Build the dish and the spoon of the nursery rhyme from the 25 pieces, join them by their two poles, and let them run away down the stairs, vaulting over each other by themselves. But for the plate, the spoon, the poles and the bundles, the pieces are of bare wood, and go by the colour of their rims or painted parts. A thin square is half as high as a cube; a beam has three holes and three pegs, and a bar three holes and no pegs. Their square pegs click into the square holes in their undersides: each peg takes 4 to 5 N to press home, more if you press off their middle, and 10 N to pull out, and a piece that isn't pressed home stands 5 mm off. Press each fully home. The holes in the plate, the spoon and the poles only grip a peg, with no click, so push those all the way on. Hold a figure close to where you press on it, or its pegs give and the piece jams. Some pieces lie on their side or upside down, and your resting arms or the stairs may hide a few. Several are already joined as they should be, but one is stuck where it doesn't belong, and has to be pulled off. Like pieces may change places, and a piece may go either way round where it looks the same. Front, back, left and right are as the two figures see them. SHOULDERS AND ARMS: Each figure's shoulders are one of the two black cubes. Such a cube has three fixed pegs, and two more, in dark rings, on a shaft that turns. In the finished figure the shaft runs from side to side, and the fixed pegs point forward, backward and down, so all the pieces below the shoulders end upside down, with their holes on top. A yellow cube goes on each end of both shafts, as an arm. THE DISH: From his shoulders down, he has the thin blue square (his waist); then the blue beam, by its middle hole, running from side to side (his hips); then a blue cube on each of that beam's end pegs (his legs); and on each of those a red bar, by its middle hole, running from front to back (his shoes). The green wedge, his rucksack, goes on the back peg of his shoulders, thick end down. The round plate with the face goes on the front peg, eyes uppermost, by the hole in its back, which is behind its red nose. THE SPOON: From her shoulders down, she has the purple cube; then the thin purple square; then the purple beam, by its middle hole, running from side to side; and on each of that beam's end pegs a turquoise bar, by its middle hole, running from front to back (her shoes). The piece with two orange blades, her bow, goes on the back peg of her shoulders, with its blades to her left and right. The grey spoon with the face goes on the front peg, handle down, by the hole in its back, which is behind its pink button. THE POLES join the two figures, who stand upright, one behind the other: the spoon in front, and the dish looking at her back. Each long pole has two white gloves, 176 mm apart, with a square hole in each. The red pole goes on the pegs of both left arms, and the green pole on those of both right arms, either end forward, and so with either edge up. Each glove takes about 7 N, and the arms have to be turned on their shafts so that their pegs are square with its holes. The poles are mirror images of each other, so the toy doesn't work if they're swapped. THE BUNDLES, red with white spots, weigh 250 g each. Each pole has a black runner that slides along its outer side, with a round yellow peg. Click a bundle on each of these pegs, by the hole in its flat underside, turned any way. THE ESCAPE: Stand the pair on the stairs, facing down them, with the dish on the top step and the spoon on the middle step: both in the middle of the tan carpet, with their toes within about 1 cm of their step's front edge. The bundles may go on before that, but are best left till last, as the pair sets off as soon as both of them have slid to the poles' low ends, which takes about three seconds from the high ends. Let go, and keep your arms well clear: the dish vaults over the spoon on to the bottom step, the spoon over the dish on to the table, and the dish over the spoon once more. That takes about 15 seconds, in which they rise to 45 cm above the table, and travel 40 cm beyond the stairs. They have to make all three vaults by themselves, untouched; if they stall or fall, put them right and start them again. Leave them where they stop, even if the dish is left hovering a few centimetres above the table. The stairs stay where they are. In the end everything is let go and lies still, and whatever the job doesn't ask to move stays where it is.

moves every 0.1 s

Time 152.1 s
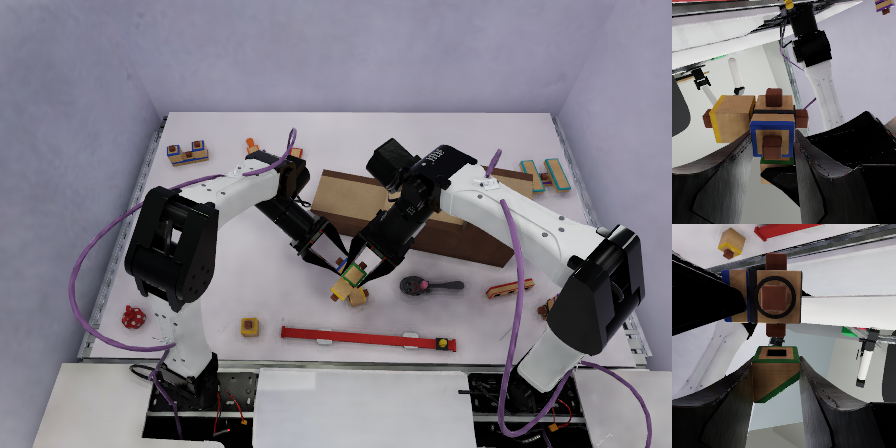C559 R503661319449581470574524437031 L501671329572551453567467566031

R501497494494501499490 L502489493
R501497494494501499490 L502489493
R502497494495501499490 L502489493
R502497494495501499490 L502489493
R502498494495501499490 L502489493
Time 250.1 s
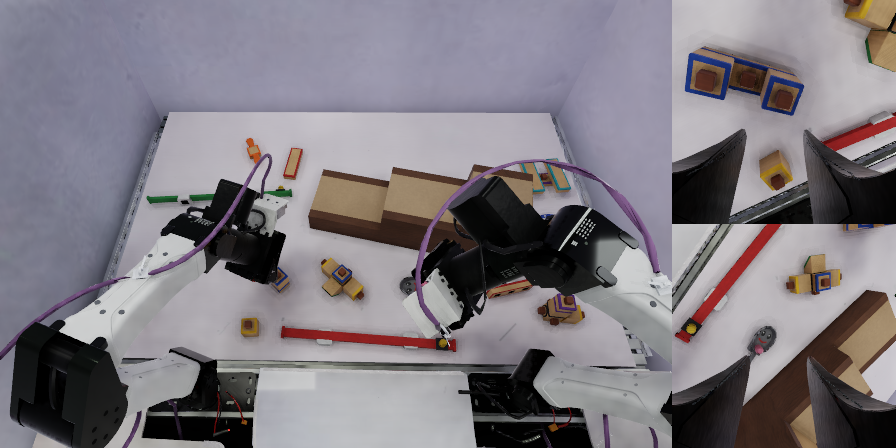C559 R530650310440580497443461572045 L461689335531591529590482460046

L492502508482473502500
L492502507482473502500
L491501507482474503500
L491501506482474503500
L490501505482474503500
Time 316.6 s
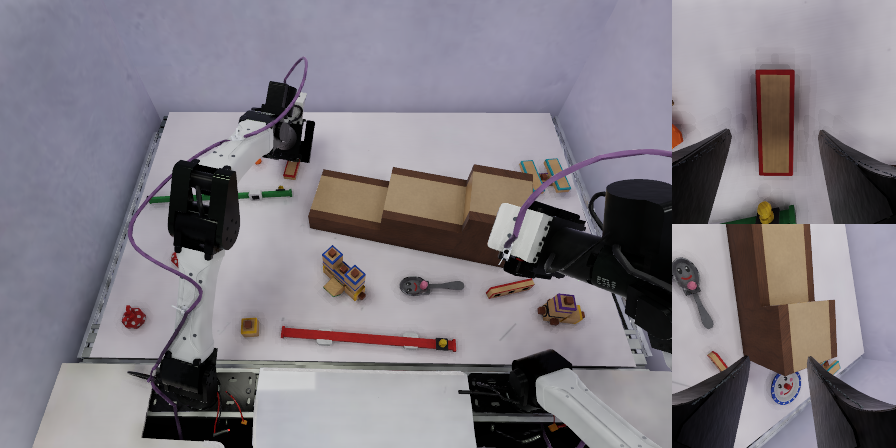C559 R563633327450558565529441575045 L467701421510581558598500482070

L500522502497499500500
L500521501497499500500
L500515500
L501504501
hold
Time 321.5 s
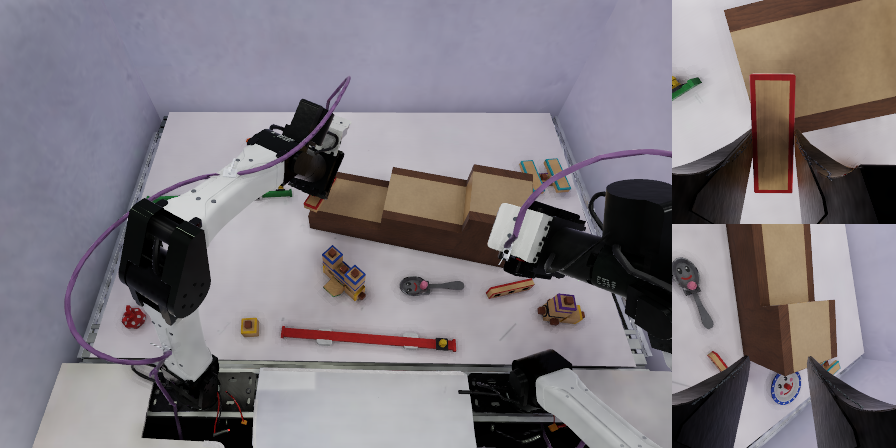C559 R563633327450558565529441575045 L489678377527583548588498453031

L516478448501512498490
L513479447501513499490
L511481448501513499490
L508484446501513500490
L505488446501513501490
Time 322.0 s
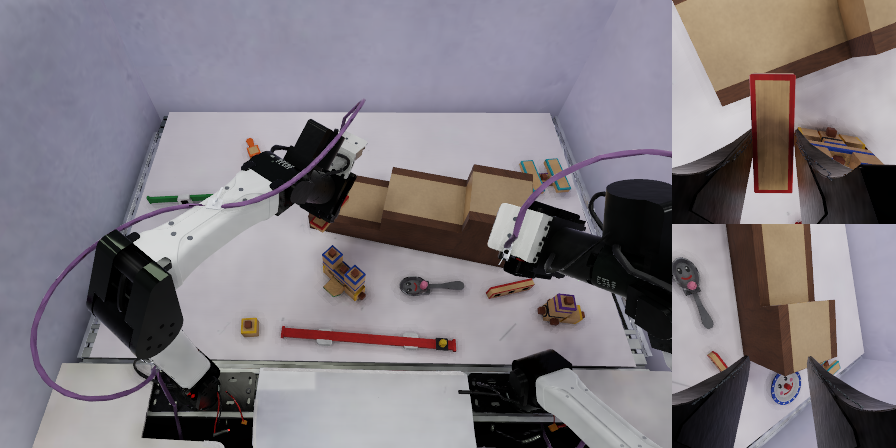C559 R563633327450558565529441575045 L495672361536581547581498441031

L502491450500512502490
L500493459500510502490
L497499466500508502490
L495505471500506502490
L494508474500506503490
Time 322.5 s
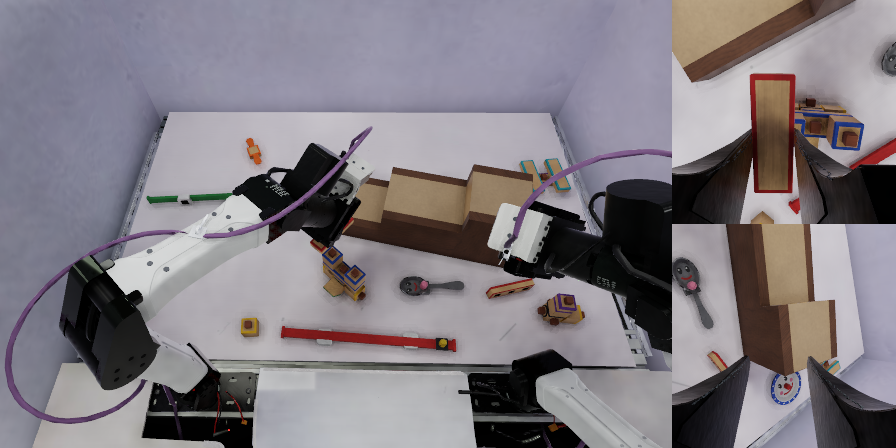C559 R563633327450558565529441575045 L496671348539581543575499433031

L496505480501505502490
L498501485502504500490
L499498489502503500490
L499499492502502499490
L499500494502502499490
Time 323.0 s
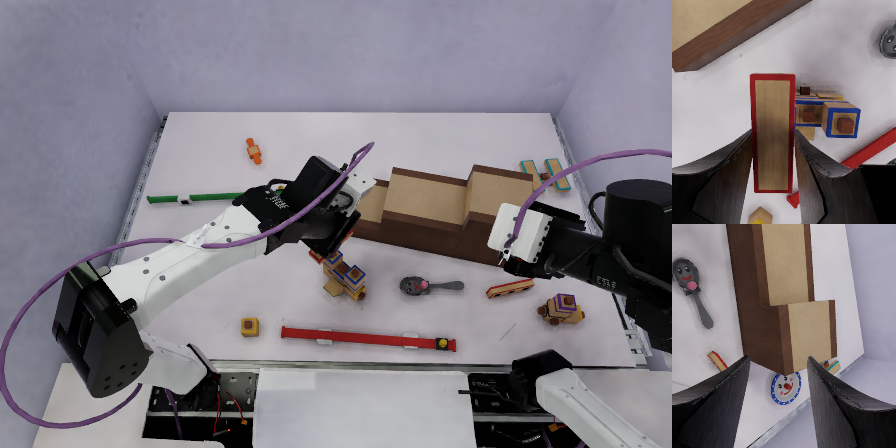C559 R563633327450558565529441575045 L495674345540582542572500431031

L498504495
L498504494
L499500495
L499497496
L499495496
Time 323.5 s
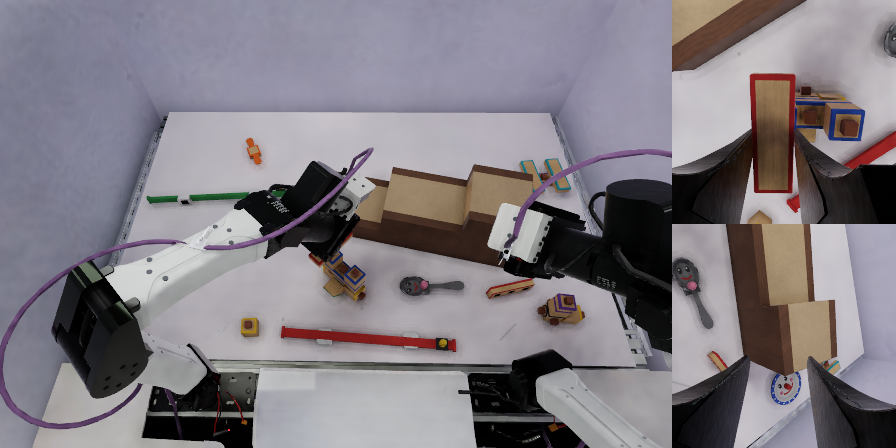C559 R563633327450558565529441575045 L495676345540582542572500431031

L499495496
L498496495
L498496495
L498496495
L498496495
L498496495
L498496495
L498496495
L499497496
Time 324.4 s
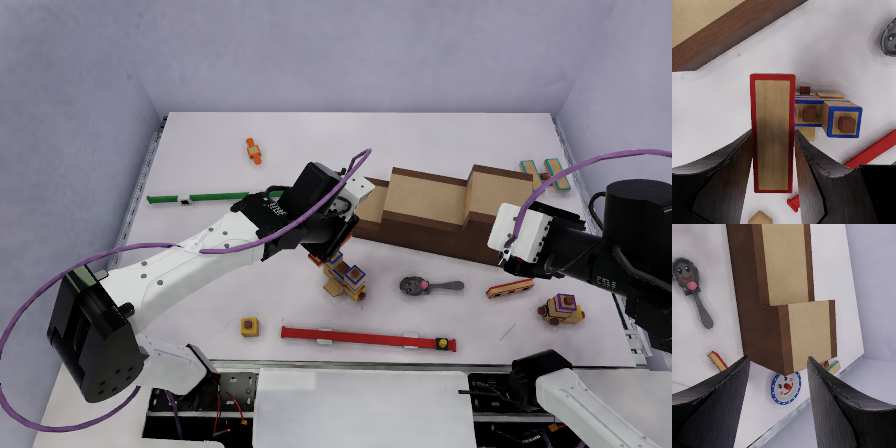C559 R563633327450558565529441575045 L495675344541581543572500430031

L499500498
L499502498
L499503499
L499502499
hold
L500502499
L500502499
L500502499
hold
L500502499
L499502499
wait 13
L501501500
L502502499
L503503500
L503504500
L503505500
L503507500
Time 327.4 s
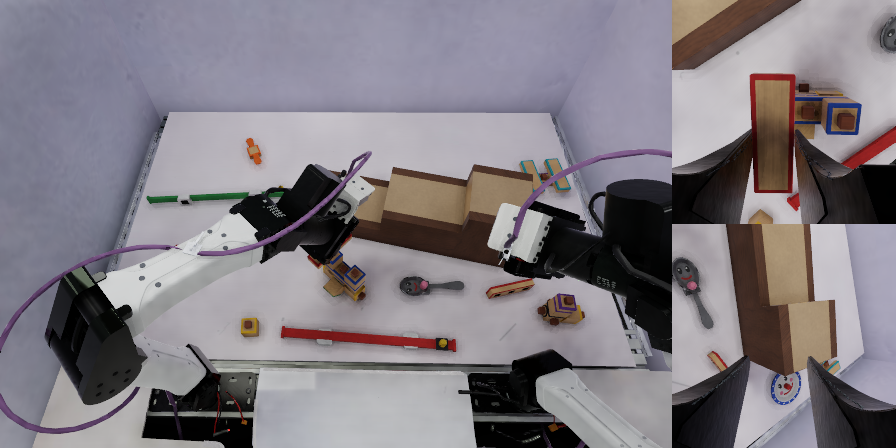C559 R563633327450558565529441575045 L495675343541581542571500430031

L504507501
L504507502
L505505502
L505505503
L505504503
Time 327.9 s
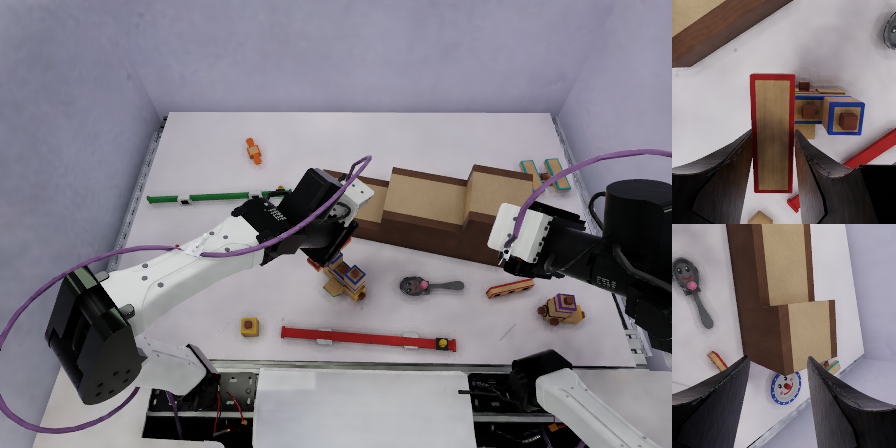C559 R563633327450558565529441575045 L495677343541581542571501430031

L505504503
L504504502
L504504502
L504503502
L504502502
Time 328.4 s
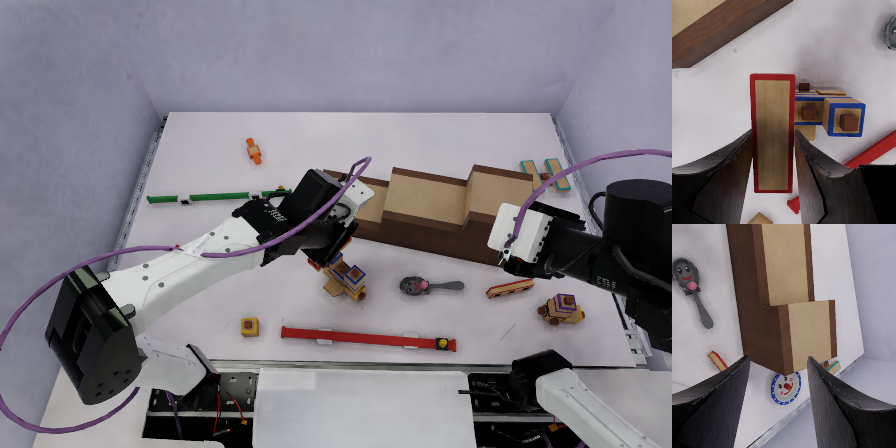C559 R563633327450558565529441575045 L495677343541581542571501430031

L504502502
L504502502
L504502502
L504502502
L504502502
L503502502
L502502501
hold
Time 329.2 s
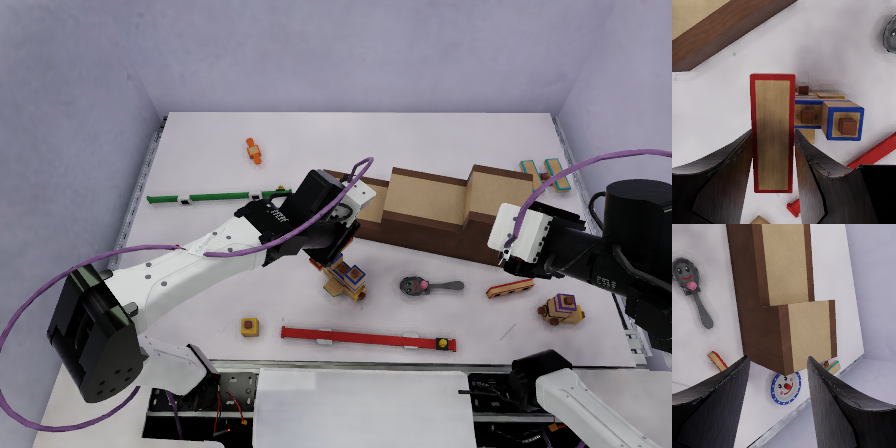C559 R563633327450558565529441575045 L495678343541581542571501429031

hold
hold
L501501501
L502502501
L501502501
L501501501
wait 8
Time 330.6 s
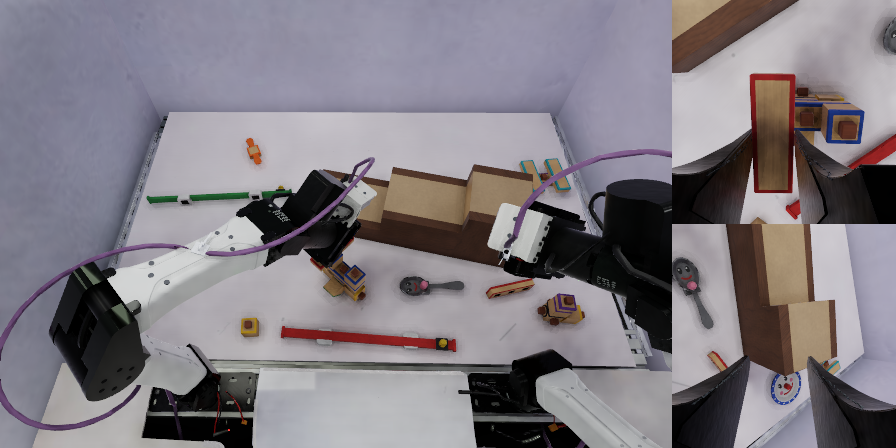C559 R563633327450558565529441575045 L496678343541581542571501430031

L500503501
L500506501
L500506501
L499505500
L499504499
L498504498
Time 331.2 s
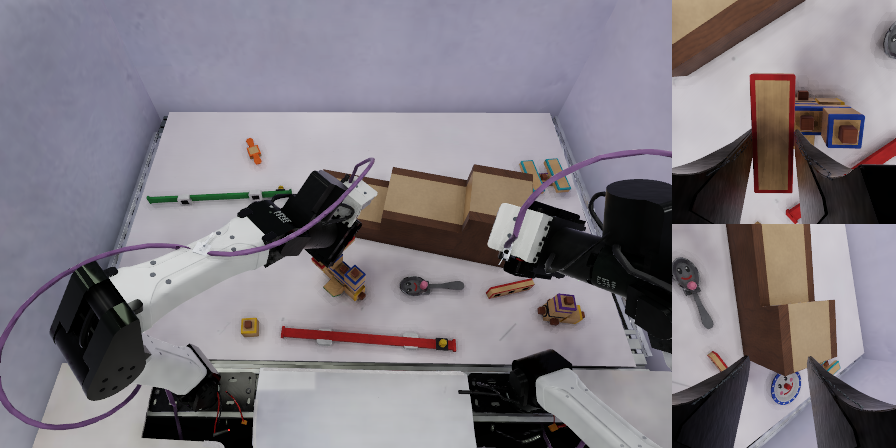C559 R563633327450558565529441575045 L496679344542580543571501430031

L498504498
L498504498
L498504498
L498504498
L498504498
L497504498
L497504498
L497504497
L498504497
L497504497
L497504497
L497504497
L497504497
L496496496
L496488496
L496486496
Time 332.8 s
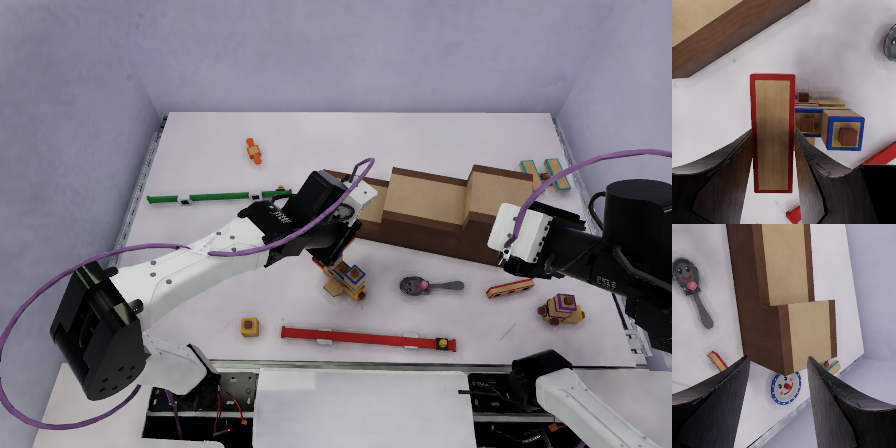C559 R563633327450558565529441575045 L496679344542580543571501430031

L496483496
L498483498
L500483500
L501485501
L502487502
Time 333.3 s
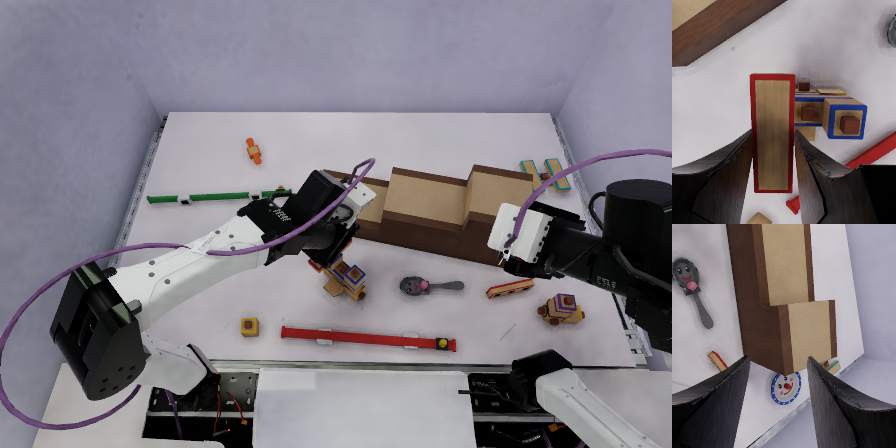C559 R563633327450558565529441575045 L495679343539582541571501430031

L502488503
L502490503502500498490
L503491503502500498490
L503492502
L503493502502500498490
L503494503
L502493503502500498490
L502493503
L503493503
L503493502
L503493502
L503494503
L503493503
L503493503
L502493502
L502493503
L503493502
L503493502
L503493502502500498490
L502493503502500498490
L502493503
L502493503
L503493502
L503489502
L503485502
L502486502
L502488502
L502488502
L502488502
L502489502
L502490502
L502491502
L502492502
L502493502
L502494502
L502494502
L502495502
L502495502
L502495502
L502495502
L503495502
L502495501
L502495501
L501496501
L501496501
L501496501
L501496500
L501496500
L501496500
L501496501
L500496501
L500496501
L501496500
L501496500
L502499500
L502502501
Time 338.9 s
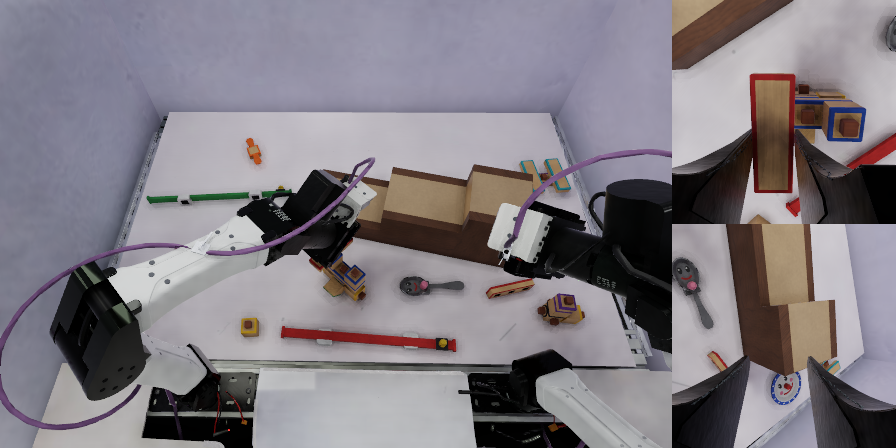C559 R563633327450558565529441575045 L495679343540581542571501430031

L502502501
L500502500
hold
hold
hold
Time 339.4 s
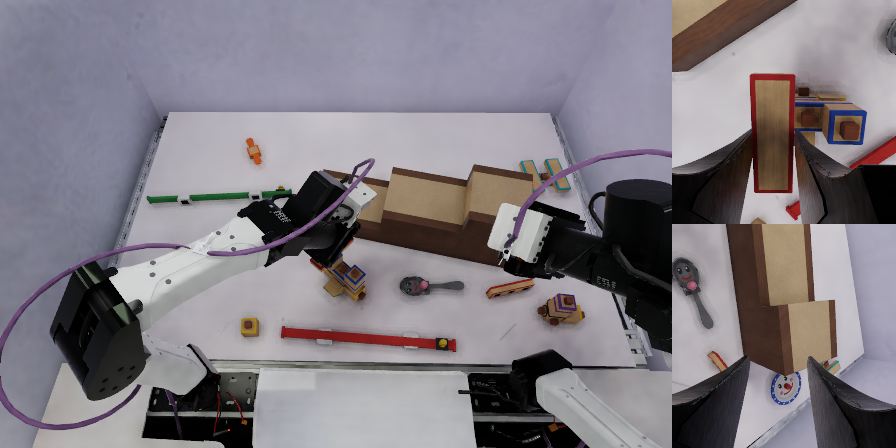C559 R563633327450558565529441575045 L496679343541581542571501430031

hold
hold
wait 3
L500502500
L500505500
L494517493496500503490
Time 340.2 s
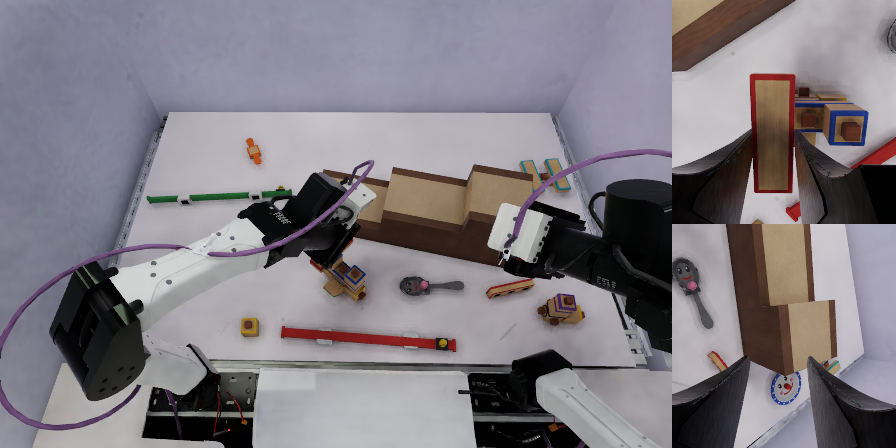C559 R563633327450558565529441575045 L496680343541581543571501430031

L488528486492500507490
L485531483489500509490
L478540474485501513490
L470548467480501517490
L469549464479501518490
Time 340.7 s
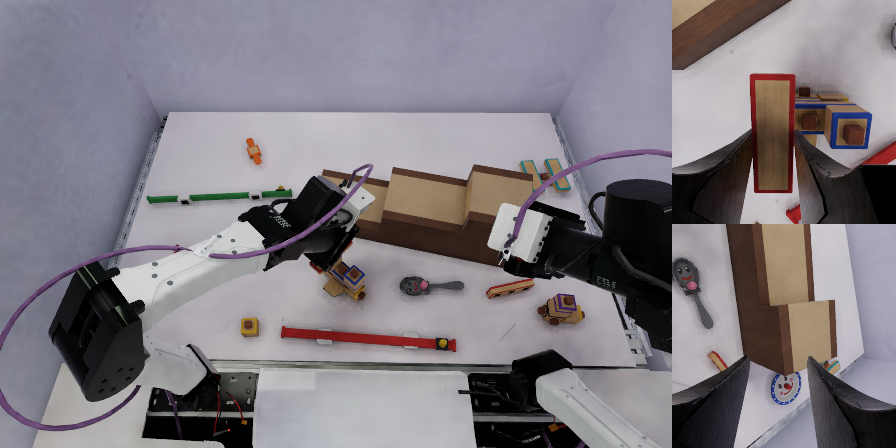C559 R563633327450558565529441575045 L495682343541581543572501430031

L466552461478501519490
L468551462478501519490
L468551462478501519490
L468551462477501518490
L468551463476500516490
L469550463476501519490
L470549464477501522490
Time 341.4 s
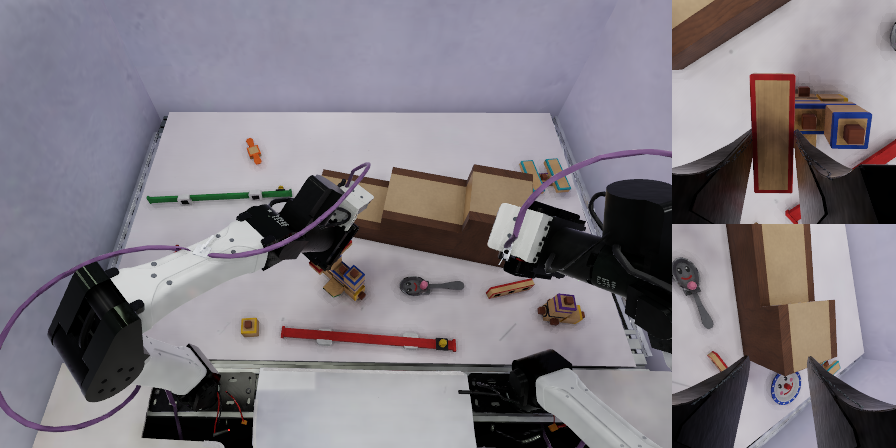C559 R563633327450558565529441575045 L495682343541581542572500430031

L470550462480502522490
L467551461482502522490
L467551461483502521490
L465552461482501519490
L466552462480501519490
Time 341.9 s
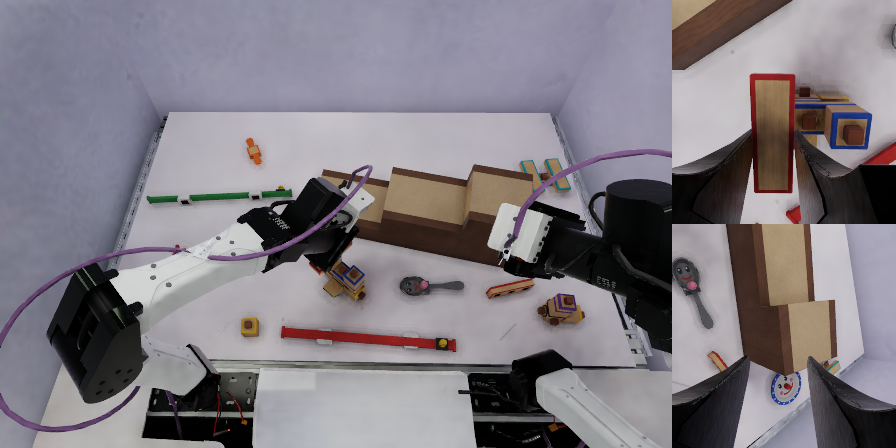C559 R563633327450558565529441575045 L495682343541580544572501430031

L466553462480501519490
L466553463479501520490
L466553463479501520490
L466553463479501520490
L467553463479501520490
L466553463479501520490
L467553463479501520490
L466553463478501520490
L466553463478501520490
L466553463478501520490
L467553462478501520490
L467553462478501520490
L500500500500500500490
hold
L499502498
L498504498
L498504498
L498504499
L498505499
L491516491495500506490
L483528483490500510490
L478536478487500513490
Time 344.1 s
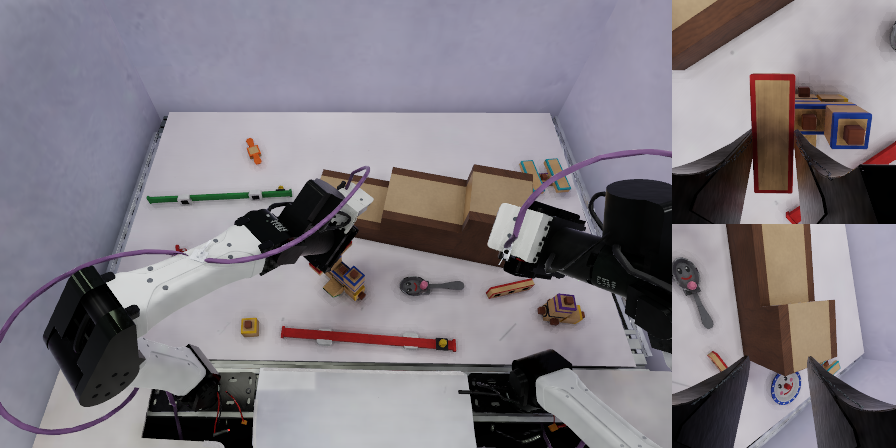C559 R563633327450558565529441575045 L495681343542579544572501430031

L470545469483500517490
L462555461478500521490
L462554461478500521490
L464553462478500521490
L464553461478501521490
L464553461478501521490
L464553462478500521490
L464553462478500521490
L464553462478501521490
L464553462478501521490
L464553462478501521490
L464553461478501521490
L464553461478501521490
L465553461478500521490
L464553461478500521490
L500500500500500500490
L500500500
L499502498
L498504498
L498504498
R502498501500502501500 L498504498499500502525
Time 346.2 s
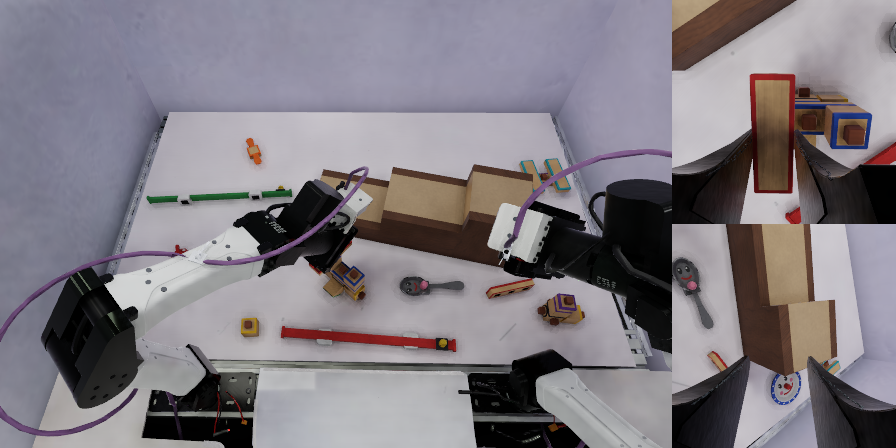C559 R563633327450558565529441575045 L495681343542579545572501430031

R505496502501504502500 L498504499499500502525
R509492503502508504500 L498504498499500502524
R513488504502512506500 L498504498
R518483505504517508500 L497501497
R522478507505521510500 L496498496
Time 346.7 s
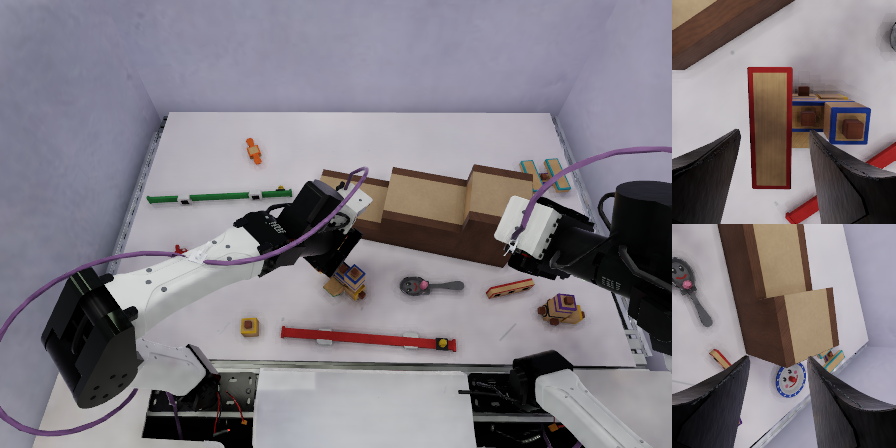C559 R566632327455556569538442572045 L495681343542579545572501430055

R524472508507523511500 L494492493
R526469510508525512500 L491487490
R523470509508522511500 L488478484
R521473508507520510500 L486471480499501501500
R516478506507515507500 L504472480499505500500
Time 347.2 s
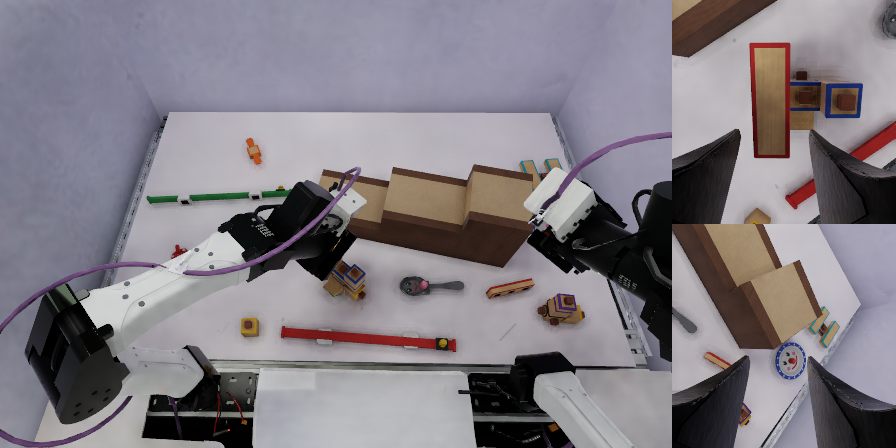C559 R574626329468549581561445557045 L492676338543578545571501430055

R512480505506512506500 L522475482500508498500
R508484504506508504500 L538489489501510498500
R506486503505506503500 L544504494500509498500
R505487503505505502500 L540513500500507499500
R505487502505504501500 L544513504501506497500
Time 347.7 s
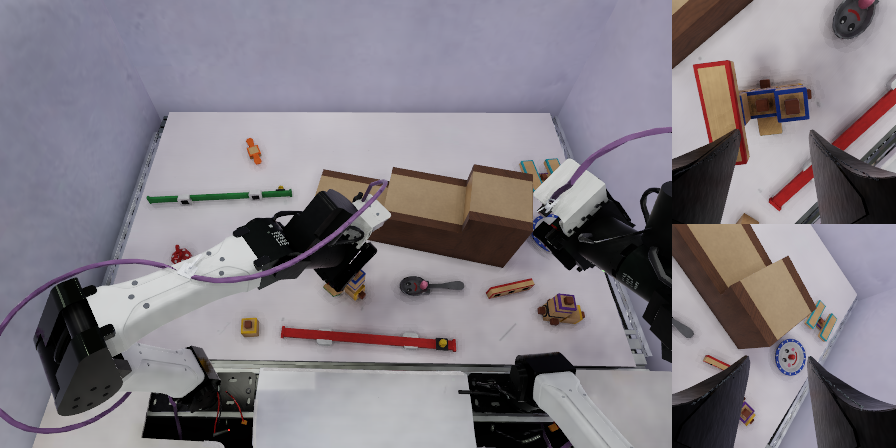C559 R576625329472547584566446552045 L502675333549578539562500422055

R504487502505503501500 L549508505503507495500
R504487502505503501500 L550506506503507494500
R503487502505502501500 L553507506504508493500
R503487502505502501500 L555506506504508492500
R503487502505502501500 L554505504504508492500
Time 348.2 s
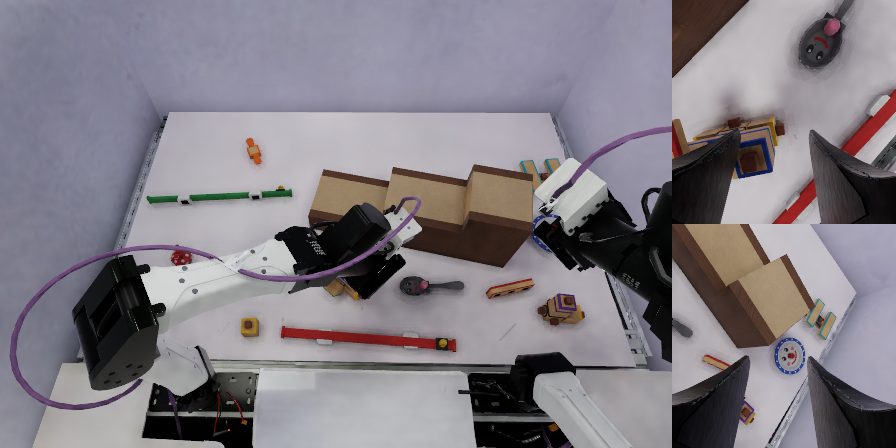C559 R576625329473547584567446552045 L517682331555576536555500416055

R502488501505502501500 L556504503503509492500
R502488501505502501500 L557504503503510492500
R502489501505502501500 L556504502503510492500
R502490501504502501500 L557505501503511492500
R502491501503502501500 L557506499504512492500
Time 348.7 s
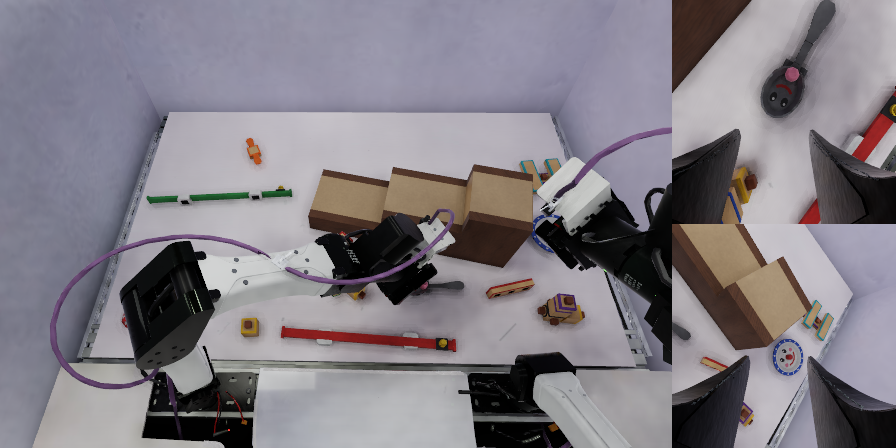C559 R576624329473545585567446551045 L533687330562572531546499411055

R502492502503502501500 L555505499504512493500
R502492502503502500500 L556507499504512493500
R502493502503502500500 L556507499503512493500
R502493502503502500500 L555507499503512493500
R502493502503501501500 L554510497503512493500
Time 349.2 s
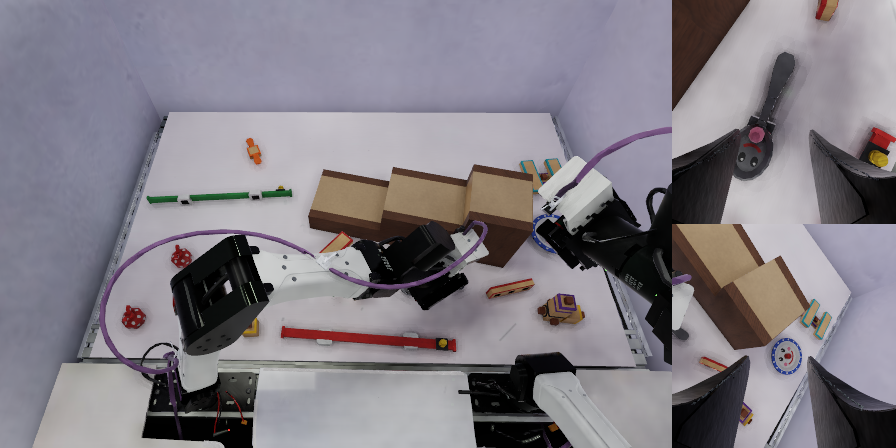C559 R577623329474545585567445550045 L550692329569568526536499407055

R501494501 L552510496503512493500
R501494501 L549510496503511494500
R500494501 L540507497503509495500
R499494501 L534506498502508495500
R499494501 L529505499502507496500
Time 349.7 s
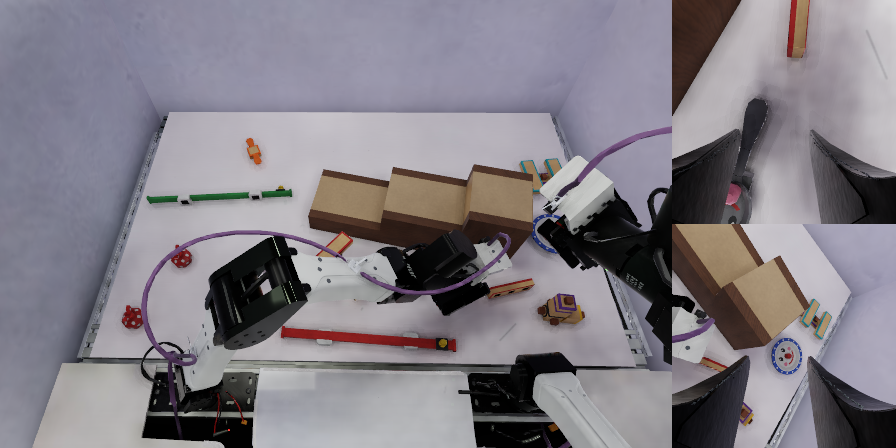C559 R577623329474545586568446549045 L562696327573565521528499404055

R499494501 L528505500502506496500
R499494501 L526506499501505497500
R499494501 L523506498501505497500
R499494501 L520505497501505497500
R500494501 L518504499501504497500
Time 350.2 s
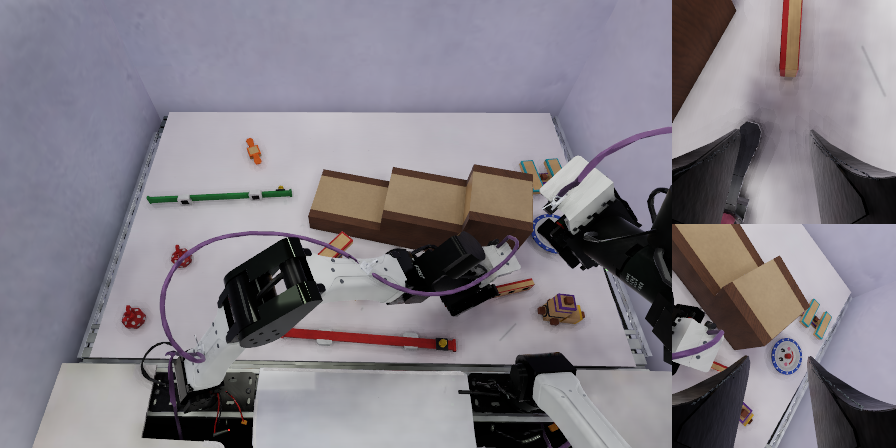C559 R577623329474545586568446549045 L566699327575563520526499403055

R500494501 L518505500501504498500
R499494501 L520505500501504498500
R499494501 L519505500501504498500
R499494501 L515505498501504498500
R500494501 L512504497500503499500
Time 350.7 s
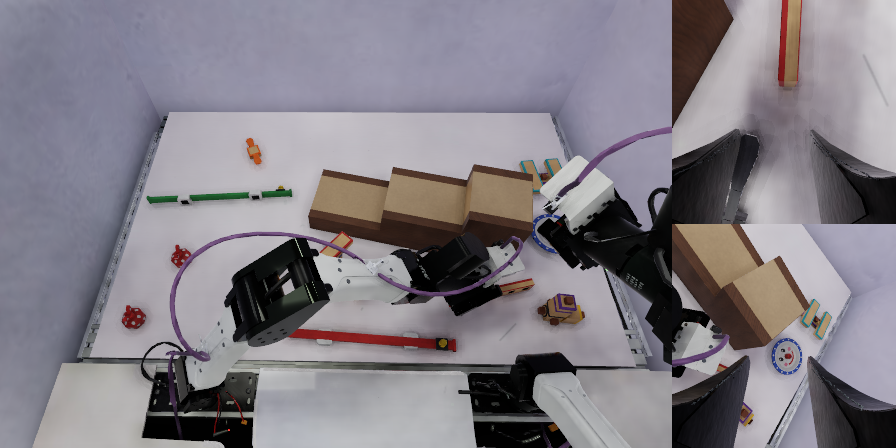C559 R577623329474545586568446549045 L569700328575563519525499403055

R500494501 L512502498500503498500
R499494501 L511502498500503499500
R499495501 L511502498500503499500
R499495501 L511502498500503499500
R500495501 L510504498500503499500
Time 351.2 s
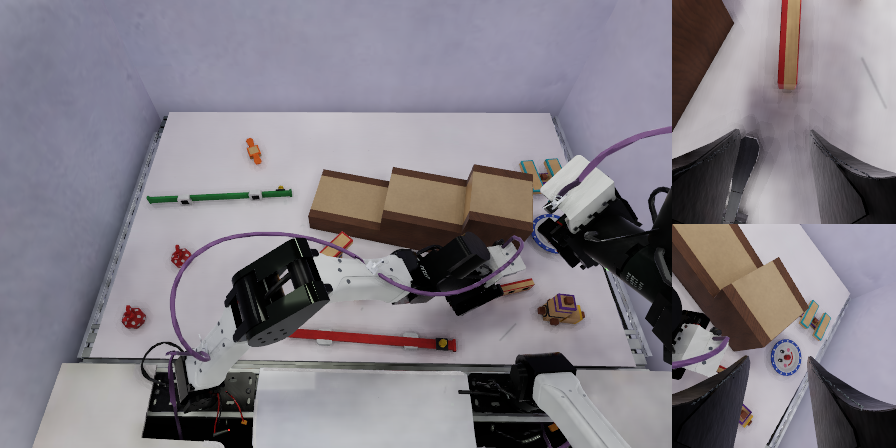C559 R577623330474544586568445549045 L569699328576562519525499403055

R500495500 L510504497500503499500
R501496500 L508505497
R501496500 L507503497
R500496500 L507502498
R499496500 L507502499
R499496500 L507502499
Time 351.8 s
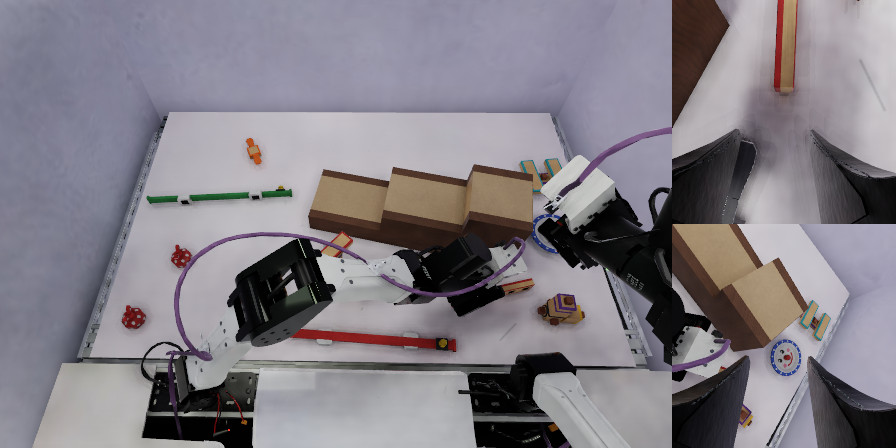C559 R577623330474544586568445549045 L570700328576562518524499403055

R501496501 L506501499
R501496501 L505500499
R500496501 L505499499
R500496501 L505499499
R500496501 L505499499
R500496501 L505499499
R499496500 L504499499
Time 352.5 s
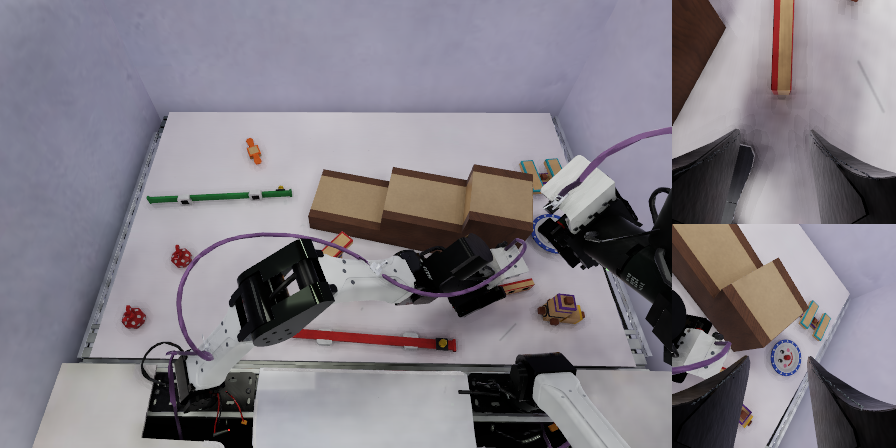C559 R577623330474544586568445549045 L571700327576562518523499403055

R500496500 L503500500
R500496501
R500496501
R499496500
R500496500
R501496501
R501496501
R499496500
R499496500
R500496501
R501496501
R501496501
R499496501
R499496501
R500496500
R501496501
R501496501
R499496500
R499496500
R500496500
R501496501
R501496501
R500496500
R499496500
R499496501
R500496500
R501496501
R501496501 L505501499501501499500
R499496500 L511502499
R500496500 L511502499
R500496500 L508502498
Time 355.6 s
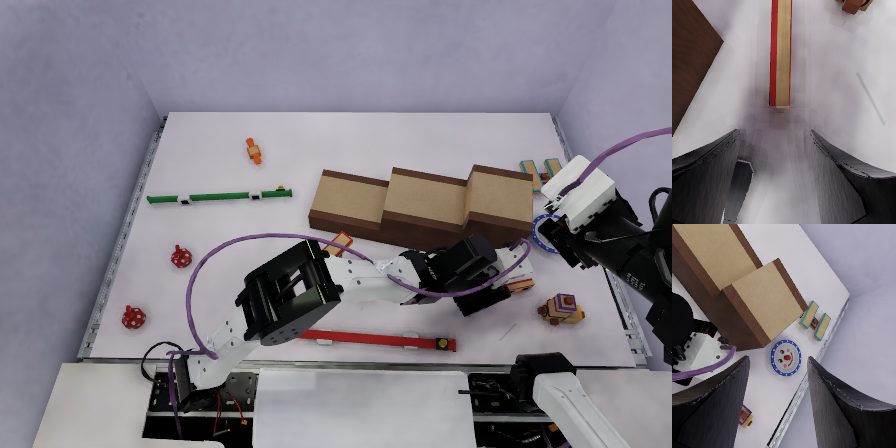C559 R577622330474544586568445549045 L574701328577561517522499403055

R501496501 L508505498
R499496500 L512508500
R499496500 L511507500
R500496500 L510510500
R501496501 L507509499
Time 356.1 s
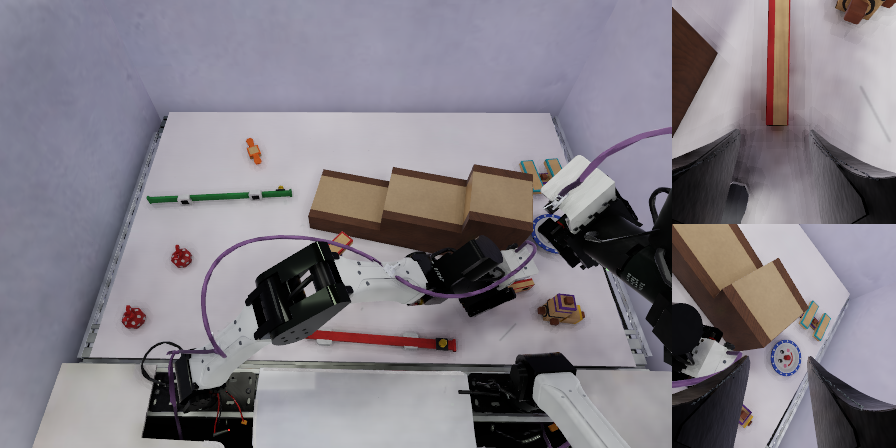C559 R577622330474544586568445549045 L578704328578560517522499402055

R501496501 L509506499
R500496500 L506505499
R500496500 L505506498
R500496500 L505507498
R500496500 L505507498
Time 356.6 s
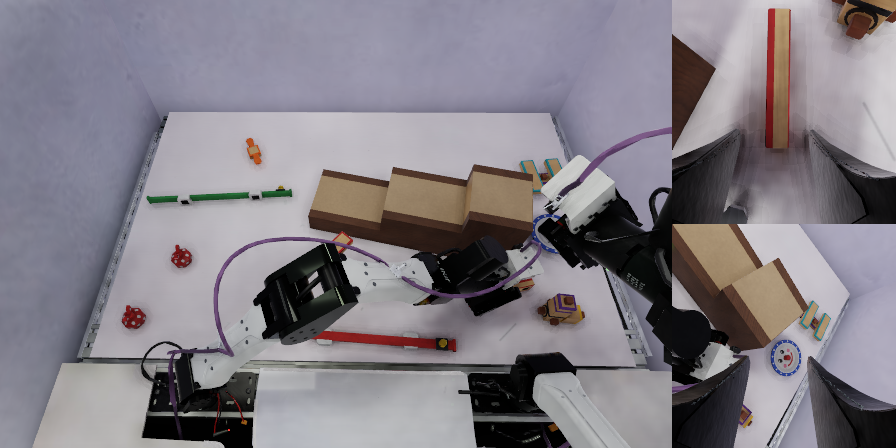C559 R577622330474544586568445549045 L582705329579559517522500402055

R499496500 L503508498
R500496501 L501509497
R500496500 L499509497
R500497500 L498509496499500503500
R500497500 L497509496499500503500
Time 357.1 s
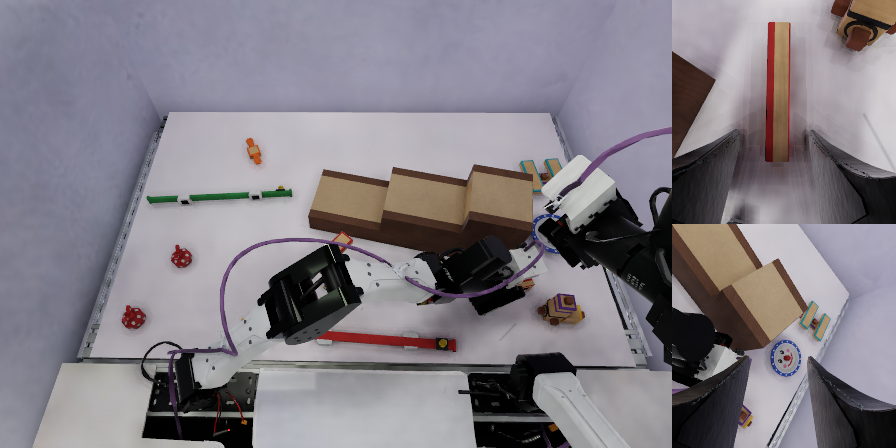C559 R577622330474544586568445549045 L583705330579558517522500402055

R500497500 L496509495499500503500
R500497501 L496509495499500503500
R499497501 L496509496499500503500
R500497501 L496509496499500503500
R500497501 L496509495499500503500
R501497501 L496509496499500503500
R500498500 L496509495499500503500
R500498500 L496509495499500503500
R499498500 L496509496499500503500
R500497500 L496509496499500504500
R500498501 L496509495499500503500
R501498501 L496509495499500503500
R500498500 L495509495499500504500
R500498500 L495509495499500504500
R500498500 L495510495499500504500
R500498500 L495511494499501504500
R500498500 L495512494499501505500
R500498500 L495513494499501505500
R500498500 L495513494499501505500
R500498501 L494513494499501505500
L494512493499500505500
